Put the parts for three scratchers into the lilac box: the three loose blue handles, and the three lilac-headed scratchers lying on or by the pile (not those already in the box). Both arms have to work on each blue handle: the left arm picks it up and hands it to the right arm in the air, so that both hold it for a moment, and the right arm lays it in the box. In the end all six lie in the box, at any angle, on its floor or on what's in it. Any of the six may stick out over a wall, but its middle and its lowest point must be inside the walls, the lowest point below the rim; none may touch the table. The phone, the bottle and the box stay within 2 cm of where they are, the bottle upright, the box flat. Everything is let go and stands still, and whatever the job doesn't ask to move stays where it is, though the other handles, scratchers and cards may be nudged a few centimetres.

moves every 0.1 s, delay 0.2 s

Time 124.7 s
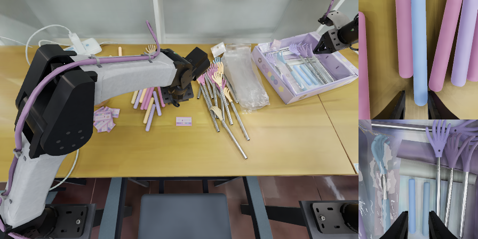C563 R631601372495593537594492532020 L499627339493593536597498524021

L501498505
L501498505
L501498504
L501498503
L501498501
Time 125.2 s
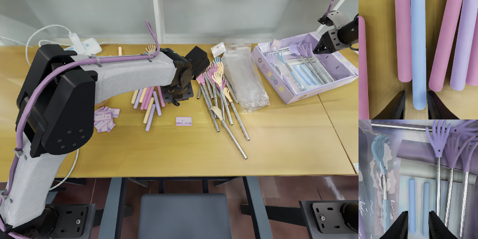C563 R631601372495593537594492532020 L499627340493593537597498524021

hold
hold
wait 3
L501499500500500500480
L501499500500500500480
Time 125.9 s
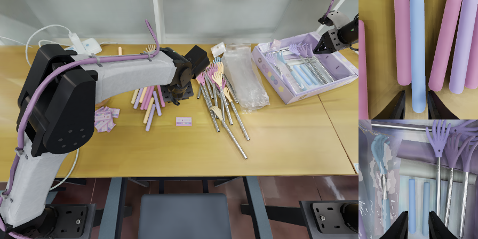C563 R631601372495593537594492532020 L499627340493593537597498524021

L501499500500500500490
L500500499499500500490
L499500499499500500490
L499500499
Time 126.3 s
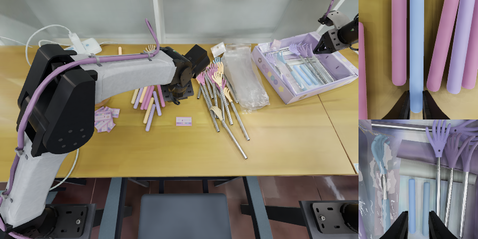C563 R631601372495593537594492532020 L500626341493593537597497524011

L499501498
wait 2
R477498494498501506500 L500489499501500499490
R453495487495501511500 L500477499503499497490
R428492480493501518517 L505460498505500493490
R412488473491501523517 L510444497507500489490
R407483469490503525510 L524433495509501481490
R410480468490505526500 L536431493511501475490
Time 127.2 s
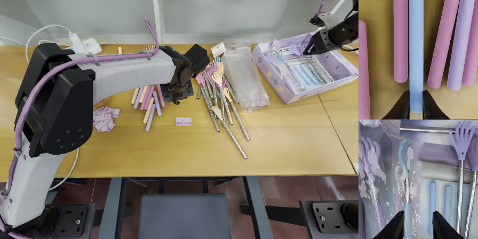C563 R618601370487593533594501533031 L500624340494593537597496524011

R411481468489506527500 L552442488509501468490
R411482468488506528500 L567453484508502462490
R411482469488506528500 L571462485507502461490
R411481470488506528500 L568463487506501462490
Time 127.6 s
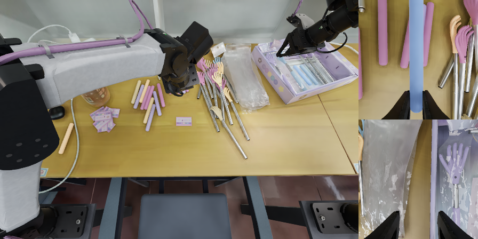C563 R590597362467591526592525530036 L508607338514589544594474522011

R411479472489506528500 L556462493506500467490
R410476474489506528500 L544461497506500472490
R418476477491505526500 L528464500506500480490
R426476480492505525500 L518468500505500485490
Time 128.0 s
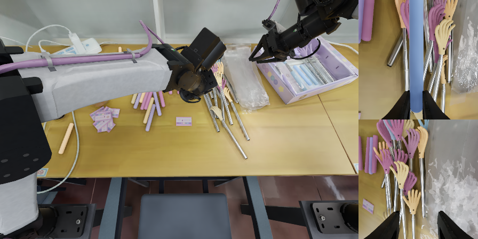C563 R562595353448584517584548523036 L525604333538580545584449520011

R445478486494505520500 L512470500505500489490
R460479491496504516500 L509473499504500491490
R477481497498503512500 L507474498504500492490
R488485498499502508500 L507475498504500493490
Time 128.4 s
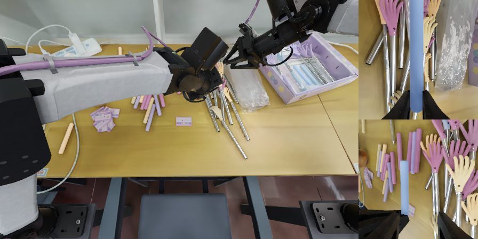C563 R541592347433574512574565515036 L529602334545576547579442520011

R494488497500501506500 L506477498504500494490
R495490496500500504500 L506484500503500496490
R496490495501499504500 L503495500
R496489496501499504500 L499504500
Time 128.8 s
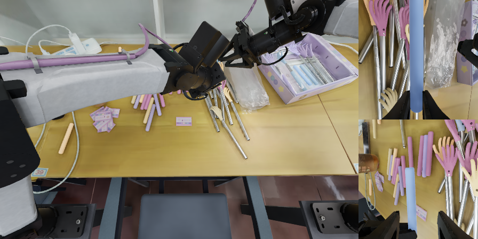C563 R538591347430570513571569511036 L531596333549572549575436518011

R496491496501499503500 L498506500
R497493498 L498506500
R498498498 L498506500
R499501498 L498506500
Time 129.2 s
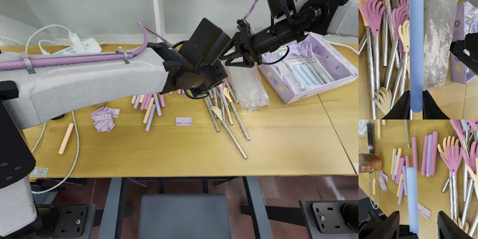C563 R537588347428568514569571511036 L531594333550571550574435517011

R500502499 L498505500
L499505500
L499505500
L499505500
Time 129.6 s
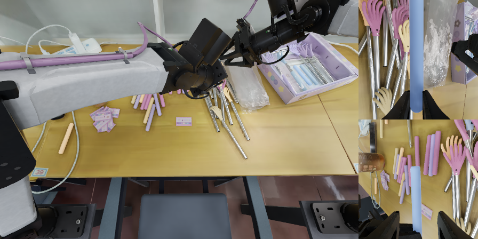C563 R536588346427567513569572512036 L531595333550571550574435517011

R491509502499498499500 L499505500
R481516503498496498500 L499504500
R473523505497495498500 L499504500
R471532506496494497500 L500504500
R481536503494496497500 L500503501
R490531502495498497500 L500503501
R496521502496499498500 L500503501
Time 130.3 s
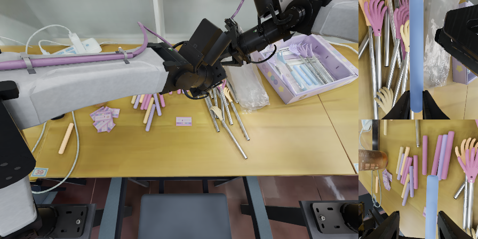C563 R528590347427567510568572516036 L531595333550571550575436518011

R498514504 L500502501
R498513504
R498515503498499498500
R499517502497499498500
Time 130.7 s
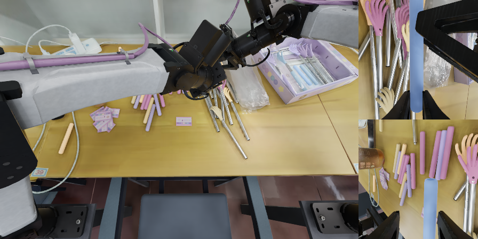C563 R527593347427568508568572515036 L531596333549572549575436518011

R499517502497499498500
R500515501498499498464
R501510500499500498464
R500501500500500500486
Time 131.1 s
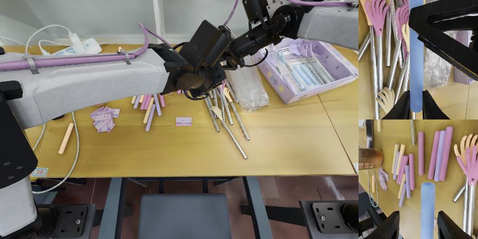C563 R526595347428569507569571514026 L531596333549572550575436518011

R499497500500500500490 L502497500
R499498500500500500490 L502497500
R499497500500500500490 L502497500
R499498500 L502497500
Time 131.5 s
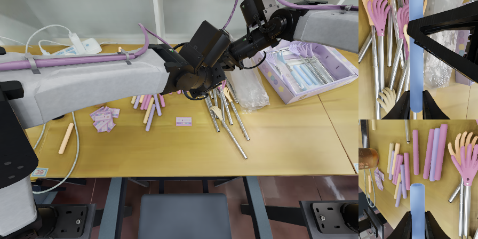C563 R527597348428570506570570514012 L531596333549572549575437518011

R499498500 L501498500
R499498500 L501498500
R499498500 L501498500
L501498500
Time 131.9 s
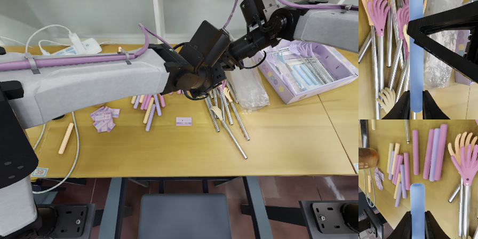C563 R527597348429570506570570514012 L531596333549572549575436518011

R499498499
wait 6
L501499500500500499530
L501499500500500499530
L500499500500500499522
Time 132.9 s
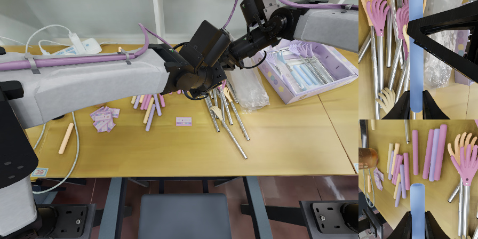C563 R527597348429570506570570514012 L531596333549572550575436518014

R502500503
R505500505
R505500505
R504500504 L493491493
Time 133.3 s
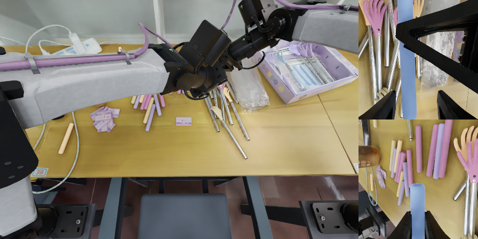C563 R525597346428569504569571513012 L531596333550571549575436517039

R502500503 L486483487500500499500
R526499505503500498490 L472474482501499501500
R550499508504500496490 L461462480503498502500
R575501511506500491490 L446459482504496508500
R589498511507500487490 L432466484504495516500
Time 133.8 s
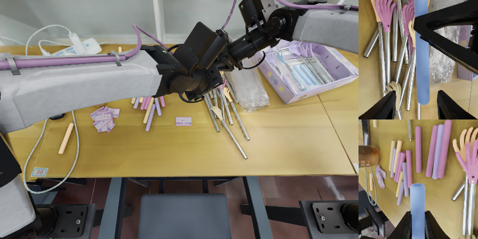C563 R527597347428570505569571514012 L527594330549572548576437517039

R591500510510497482490 L421480488503493524540
R590505507511496477490 L415493490501492529540
R590512505510495473490 L427503491499493527531
R593515505510495471490 L440507491498495523512
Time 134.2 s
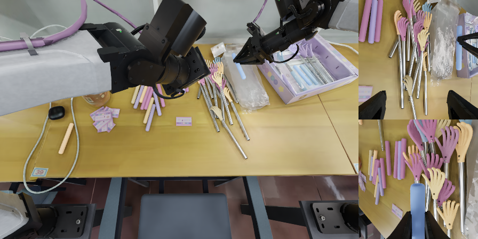C563 R554597354436576513577562517012 L511580325541573554580443517068

R595515506510495470490 L460508492498497517506
R597514507510495470490 L473506493499498512500
R596511508510495469490 L482504495499499508500
R595510509510495469490 L486502496500499505500
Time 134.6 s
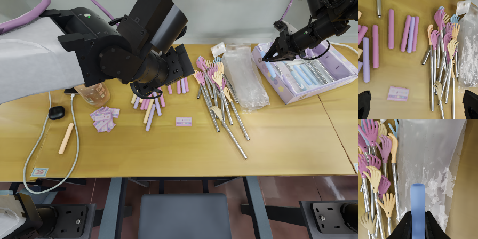C563 R582600360456587522589538524012 L497581324525579555588458520089

R587514508508495472490 L487501496500498504500
R579518508506495474490 L488500497500498504500
R560528506502495480490 L490498498500498503500
R544540504498496484490 L494498499
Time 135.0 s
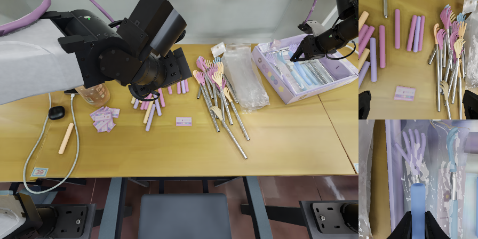C563 R610604364479593531595511529012 L495582323522581555590461520089

R525554499492497490490 L496499500
R513567494486498494490
R507562491486499497490
R506549492488500498490
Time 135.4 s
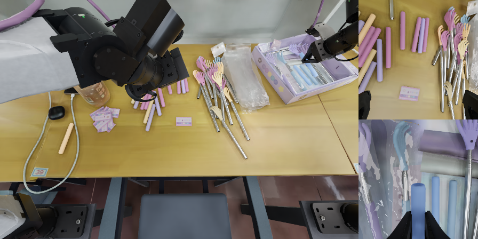C563 R623611368491594533595498532012 L493581323520581555591463521089

R505528496493500498490
R505516498496500498490
R505516495495500498490
R504516493495500499490
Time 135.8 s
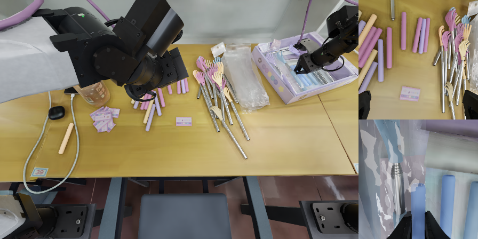C563 R623623367491597525594500534012 L493581323519581555591464522089

R504515493495501499490
R504514493495501499490
R505514493495501499514
R504512493496501499508
